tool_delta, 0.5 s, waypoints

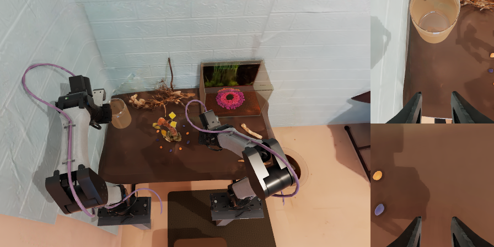R 89 868 452, -9 90 43, 99 12 -4, 27. L -330 688 450, -5 91 41, 99 0 12, 27. Camera 930, -1 85 52, 100 2 0

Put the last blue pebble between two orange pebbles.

R513487496507504499501 L500500500500500500501
